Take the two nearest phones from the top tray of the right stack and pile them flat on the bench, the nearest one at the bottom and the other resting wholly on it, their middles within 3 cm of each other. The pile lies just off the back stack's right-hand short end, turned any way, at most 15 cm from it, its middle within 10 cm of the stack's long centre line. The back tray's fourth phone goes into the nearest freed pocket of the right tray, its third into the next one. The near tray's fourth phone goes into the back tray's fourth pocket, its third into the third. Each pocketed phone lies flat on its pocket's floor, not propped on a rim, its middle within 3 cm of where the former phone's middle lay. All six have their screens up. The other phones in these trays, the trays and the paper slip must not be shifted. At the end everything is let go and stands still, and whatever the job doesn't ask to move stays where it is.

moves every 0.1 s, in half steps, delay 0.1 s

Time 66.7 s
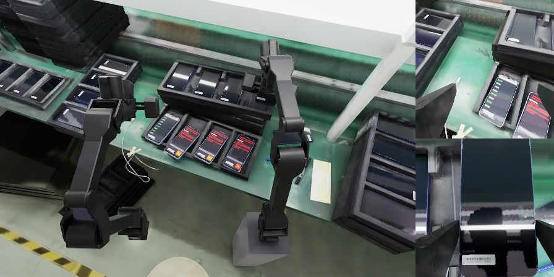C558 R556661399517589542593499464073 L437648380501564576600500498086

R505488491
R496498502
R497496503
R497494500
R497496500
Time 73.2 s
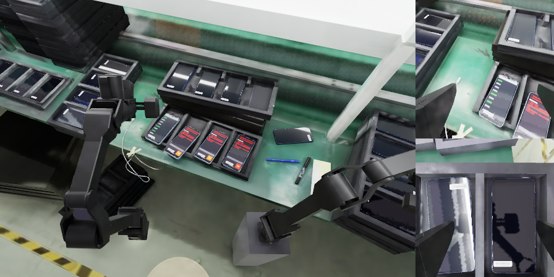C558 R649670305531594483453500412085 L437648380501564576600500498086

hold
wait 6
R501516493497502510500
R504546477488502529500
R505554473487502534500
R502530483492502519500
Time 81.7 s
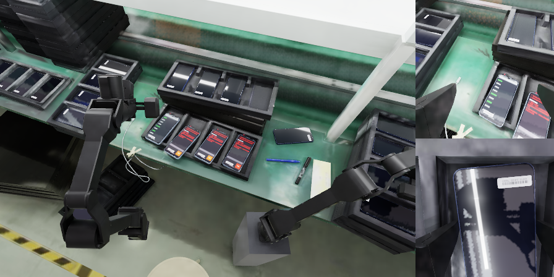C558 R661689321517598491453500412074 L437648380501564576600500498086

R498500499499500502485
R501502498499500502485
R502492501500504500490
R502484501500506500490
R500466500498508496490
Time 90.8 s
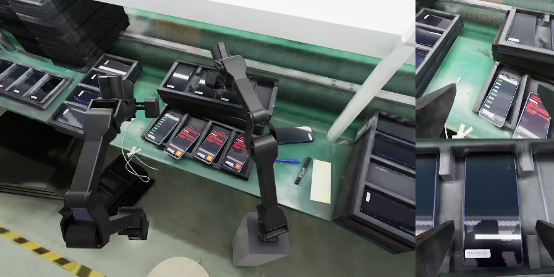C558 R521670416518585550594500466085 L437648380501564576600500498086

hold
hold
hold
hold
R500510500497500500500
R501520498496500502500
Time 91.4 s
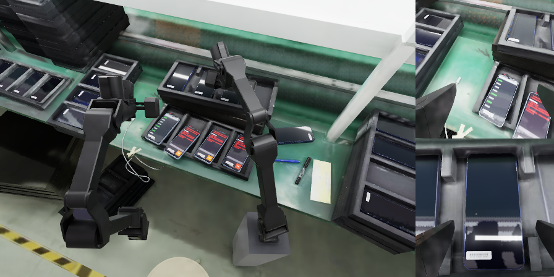C558 R521670417518585550594500466085 L437648380501564576600500498086

R498524499493500502500
R498526499492498503500
R500524500492498503500
R500526500492500503500
R500522500493500502500
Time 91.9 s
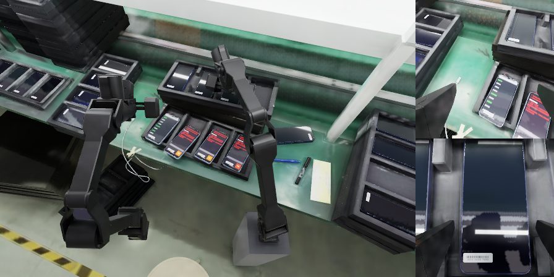C558 R521677416516588544594500467085 L437648380501564576600500498086

R500518500494500500500
R498510499
hold
hold
hold
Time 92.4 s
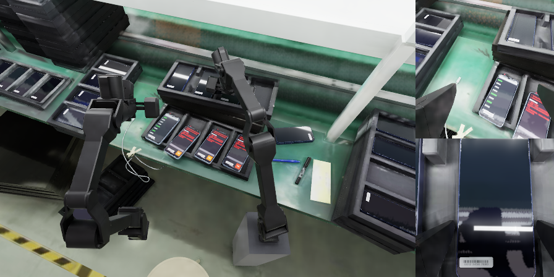C558 R521679416516589542594499467085 L437648380501564576600500498086

R503502500499500502473
R500500500499500502473
R500500500500500500484
R500500500500500500486
R500502500500500500486
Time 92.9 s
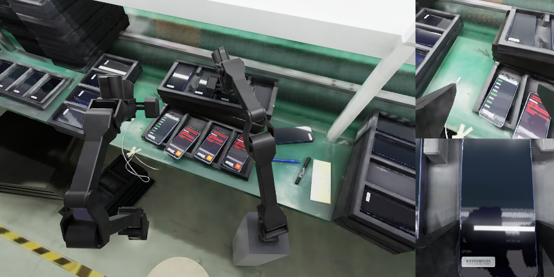C558 R521679416515589542594499467073 L437648380501564576600500498086

R500498500500500500486
R500490500503500500490
R500478500507500498490
R500464500511500496490
R500454500514500496490
R497448500517500496490
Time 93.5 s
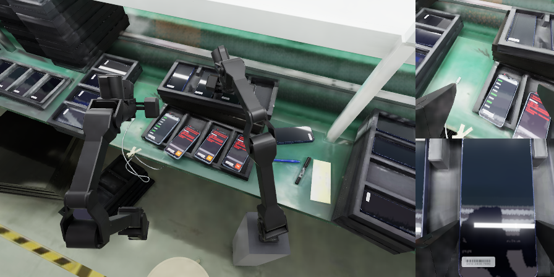C558 R521674416517587547594499467073 L437648380501564576600500498086

R500446500518500494490
R519448493511500496490
R539450486
R550450482
R550450482
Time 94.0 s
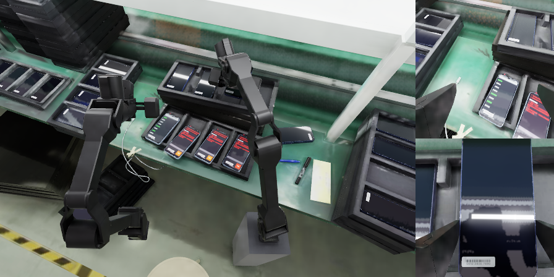C558 R528663414519583552594499466073 L437648380501564576600500498086

R529468488
R510486495
R497496500
hold
hold
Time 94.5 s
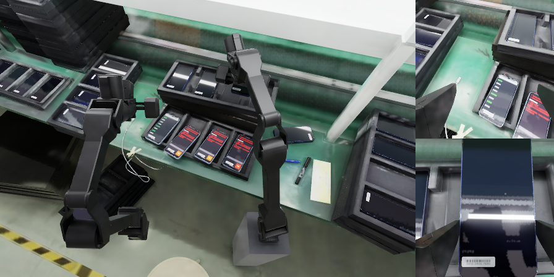C558 R531659412519583553594499467073 L437648380501564576600500498086

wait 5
R522498493500506500490
R583490471499524502490
R655482433496548505490
R706480389495568506490
R719486346493580508490
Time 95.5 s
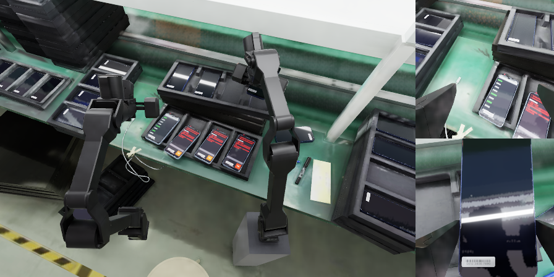C558 R557655400531584544581501442073 L437648380501564576600500498086

R704494311495586509490
R667504293496586507490
R618510304498576506490
R573514338496560505490
R536510399497536503490
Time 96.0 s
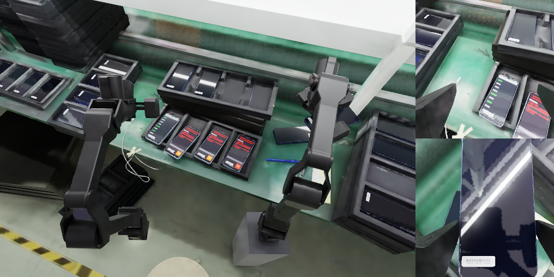C558 R596654354547587515526502403073 L437648380501564576600500498086

R511506459499514502490
R504504493
hold
hold
hold
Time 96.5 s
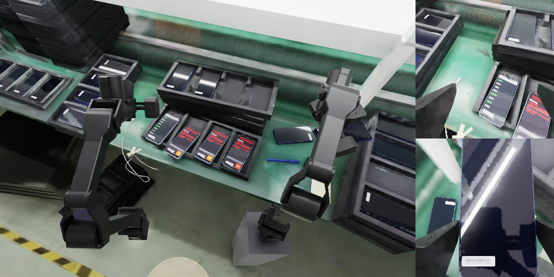C558 R597655349547588511520502402073 L437648380501564576600500498086

hold
R513506500500506500490
R552514497499520502490
R601532489499538502490
R644548473500554503490
R666562450499562504490
R669572426500564506490
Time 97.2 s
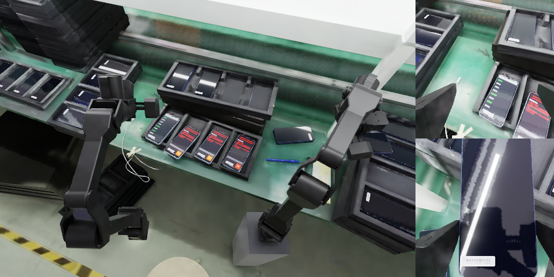C558 R619663346546588497491501400073 L437648380501564576600500498086

R653572410502558504490
R620562413502548501490
R573540439500530500490
R529516475500512500490
R505502497
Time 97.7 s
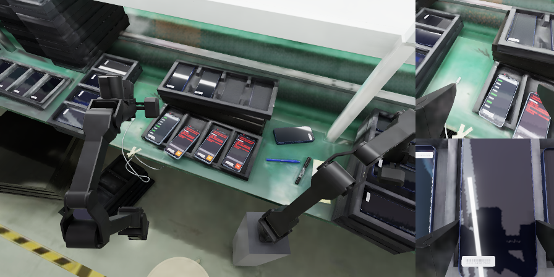C558 R649678328539590479453500412073 L437648380501564576600500498086

hold
hold
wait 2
R500508500
R501518498
R500526500
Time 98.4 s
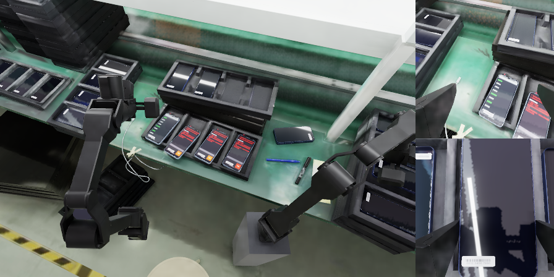C558 R649679327539590479453500412073 L437648380501564576600500498086

R500526500
R498526499
R500524500
R500524500
R500522500
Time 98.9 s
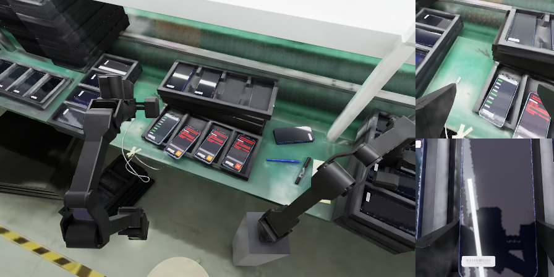C558 R649686327539590479453500412073 L437648380501564576600500498086

R500520500
R502514501
R500508500
R500504500
R500502497499500502514
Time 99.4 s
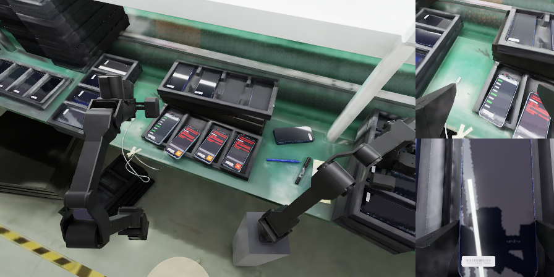C558 R649688328539590480453501412073 L437648380501564576600500498086

R497500497500500503509
R498500496500500500506
hold
R498486499
R498472499
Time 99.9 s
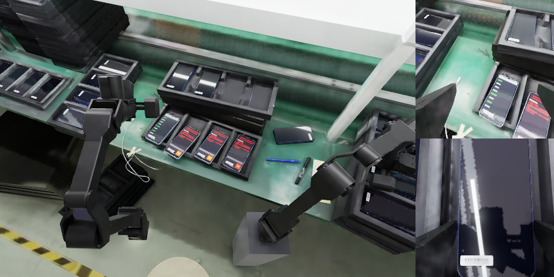C558 R649688327539590480453501412079 L437648380501564576600500498086

R482454503499496502507
R464448508499490502507
R439444516500484500500
R422448520500480500500
R414448521499480502500
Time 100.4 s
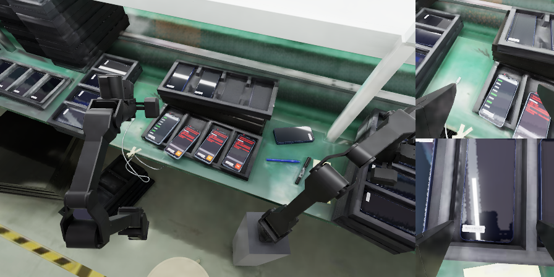C558 R638674330541590483461501408086 L437648380501564576600500498086

R415448519500480500500
R416446521500480500500
R416448521499478502500
R423452519500480503500
R428454517502482501500
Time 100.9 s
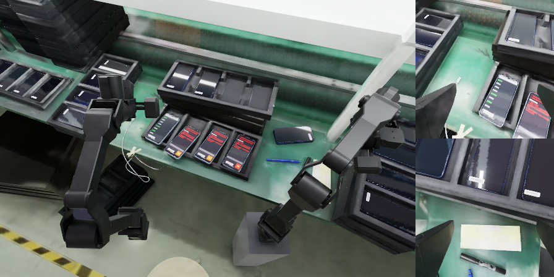C558 R619662335543590490477500403086 L437648380501564576600500498086

R458472509500492500500
R486492504
hold
hold
hold
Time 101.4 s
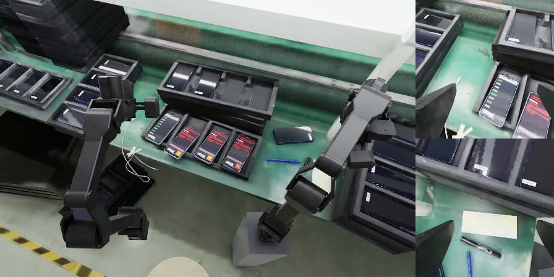C558 R612657336543590492482500402086 L437648380501564576600500498086

hold
R496504505500496500500
R486512522500490500500
R468524546502480501500
R448536566500470503500
R428548581500462503500
R407556587500456503500
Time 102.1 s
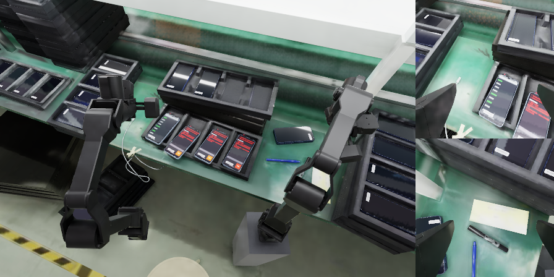C558 R602664348543590501502500400086 L437648380501564576600500498086

R387564585500450503500
R368570577500446503500
R354574562500444503500
R346574544499442504500
R343574526497442503500
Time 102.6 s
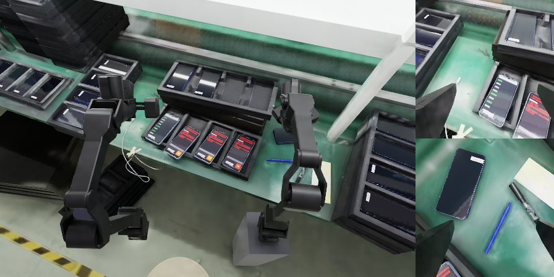C558 R569681366536591520547501412086 L437648380501564576600500498086

R346572508497444503500
R357568491499448502500
R375562477499452502500
R394554470499458502500
R417544468499466502500
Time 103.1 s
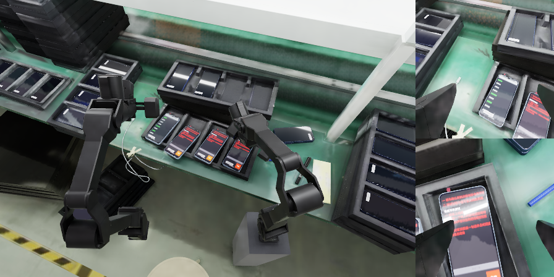C558 R535697363522592532580501440086 L437648380501564576600500498086

R438532474499474502500
R466520481499484502500
R487508491
hold
hold
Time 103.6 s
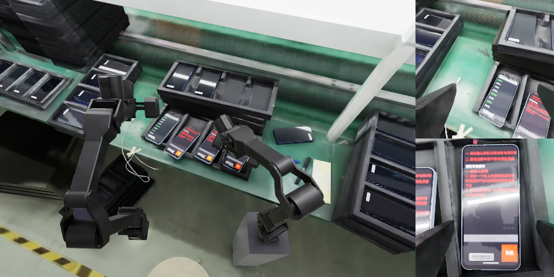C558 R527702359517593534587502450086 L437648380501564576600500498086

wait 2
R498510499
R497518497500500497500
R497522495
R497524495498500496500
R498520499
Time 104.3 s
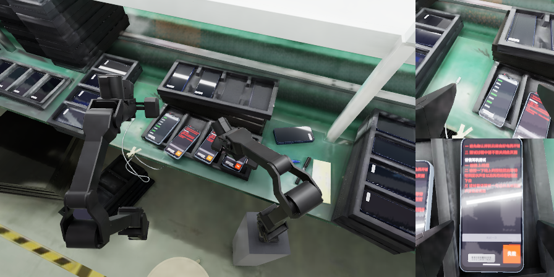C558 R526705358518592534587500451086 L437648380501564576600500498086

R500518500
R500516500
R501518498
R500510500
hold
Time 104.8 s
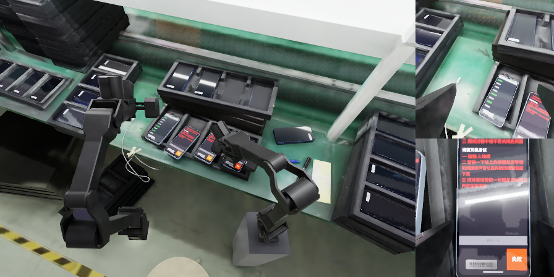C558 R526709358519592533587500451086 L437648380501564576600500498086

hold
hold
R500500500500500500473
R500500500500500500473
R501502498498500499484
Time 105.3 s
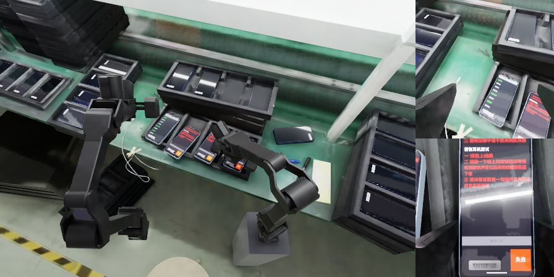C558 R526709358519592533587500451074 L437648380501564576600500498086

R500500500500500500486
R500500500500500500486
R501500498500500500486
R501490498
R501480498
R500456500
R499434502
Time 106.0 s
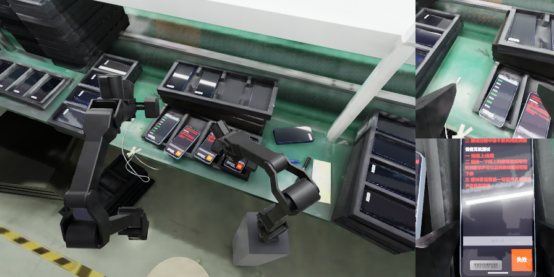C558 R526707358519593533587499451073 L437648380501564576600500498086

R495424503500494500490
R489424504500490500490
R485412505502486501490
R482404506502484501490
R482398506502482501490
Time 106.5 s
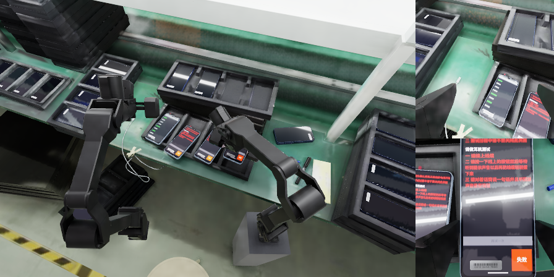C558 R524685359516593534591499458073 L437648380501564576600500498086

R482400506501482498490
R483408504501484498490
R485414505500486500490
R492450503502492501490
R496484502
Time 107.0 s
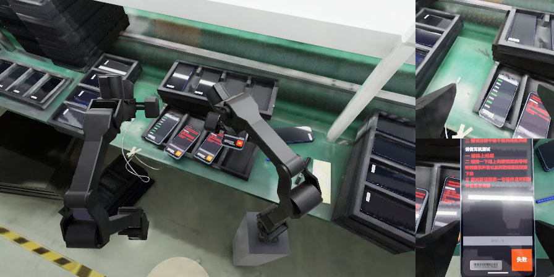C558 R520664360512592536595499470073 L437648380501564576600500498086

hold
hold
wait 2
R504496520
R518492571503500500490
R544494633506500500490
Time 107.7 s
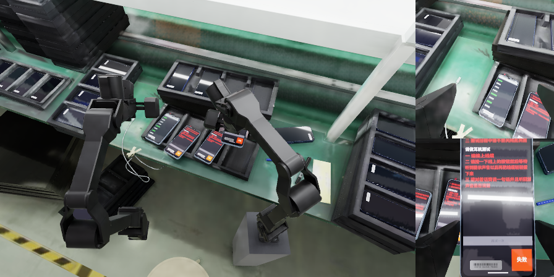C558 R521664365512592537595500469073 L437648380501564576600500498086

R578498673511500499490
R609504677513500498490
R616508650511500493490
R588506597507500495490
R537502540
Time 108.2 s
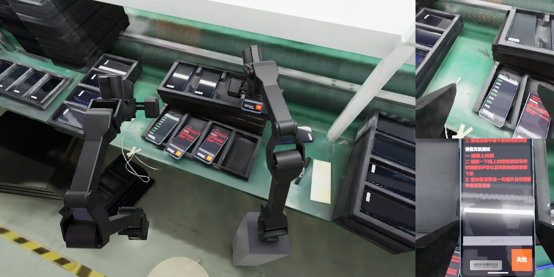C558 R545666403515589543595499469073 L437648380501564576600500498086

R505498507
hold
hold
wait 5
R503506508
R505514515496500502490
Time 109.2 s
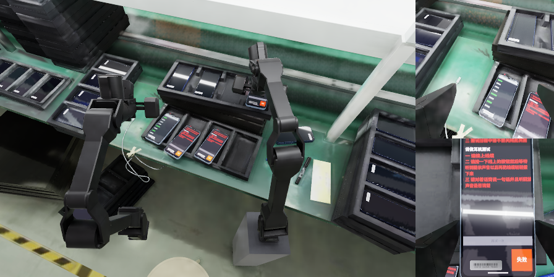C558 R545666404514589544595500469073 L437648380501564576600500498086

R506518518493500502490
R506514518
R504516514496500502490
R502518513496500502490
R502520507
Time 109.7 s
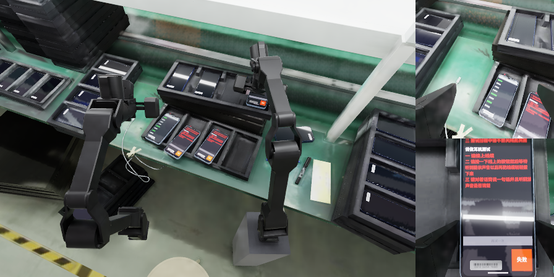C558 R547671408513591540595500469073 L437648380501564576600500498086

R502524504496500502490
R500524500
R499522502497500500490
R499520502
R500516500497500500490
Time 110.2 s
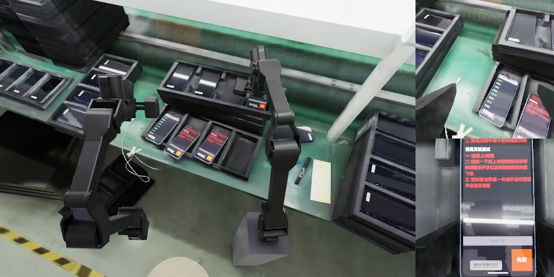C558 R547677408513592537595500469073 L437648380501564576600500498086

R500516500
R500516500499500502490
R497510500
R500502500
R503502500497498500514
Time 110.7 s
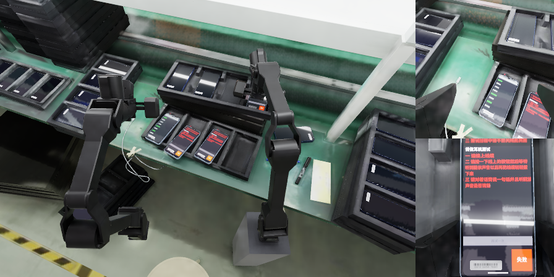C558 R547679408512592537595500469073 L437648380501564576600500498086

R503502500497498500514
R500502500500500500511
hold
R500484500
R500466500
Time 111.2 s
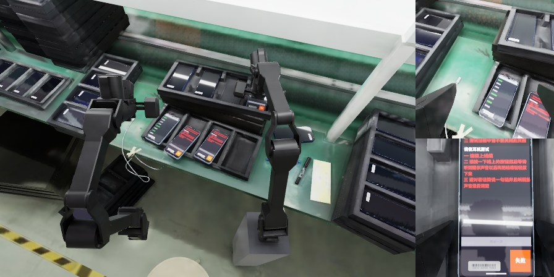C558 R547678408512592536595500469085 L437648380501564576600500498086

R491448474504506498500
R482442447506512500500
R471440423506518500500
R469440413506522500500
R471444414504522498500
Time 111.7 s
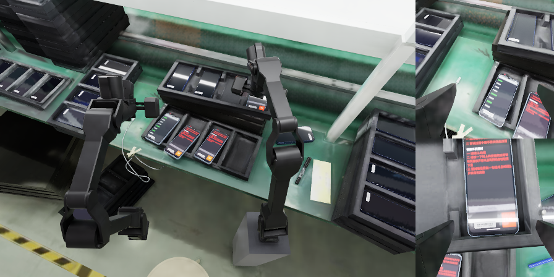C558 R543663395517591538591500459085 L437648380501564576600500498086

R471450420504520498500
R484472454503510500500
R495492485
R502504501
hold
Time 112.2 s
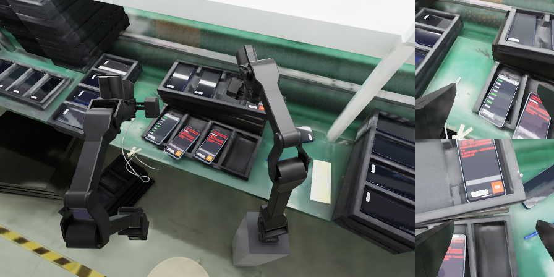C558 R539656385521590539587501451085 L437648380501564576600500498086

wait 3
R489510501
R459536502
R422568499499502502500
R391598488497502503500
R376616473
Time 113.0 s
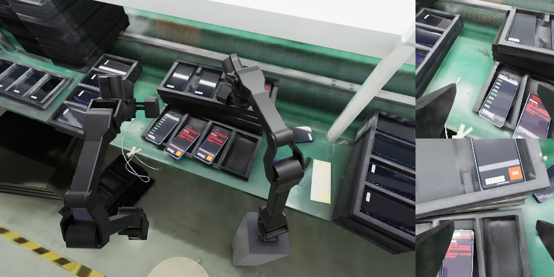C558 R529666384521590538587501451085 L437648380501564576600500498086

R374626453499500502500
R386622436
R407608431
R434584438502500501500
R464552459
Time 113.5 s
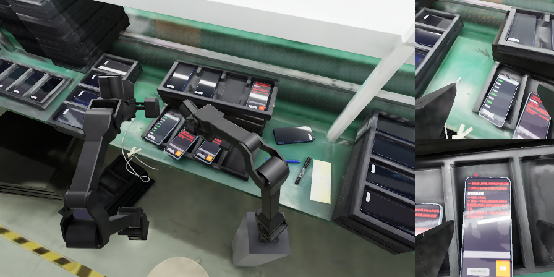C558 R500696369520590537587501451085 L437648380501564576600500498086

R486522483
R498504499
hold
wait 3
R497510497
R493518496498500499500
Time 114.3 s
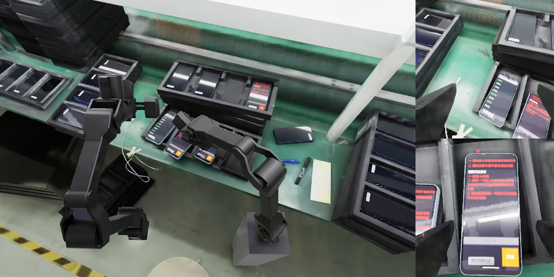C558 R498699367520590538587502450085 L437648380501564576600500498086

R495524496
R494522498497502497500
R497522497
R498518499
R498516499
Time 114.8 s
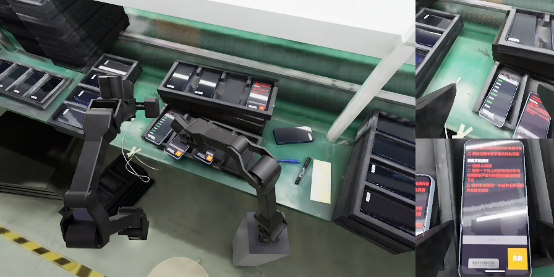C558 R497704366522591536587499450085 L437648380501564576600500498086

R500518500
R500510500
hold
hold
hold
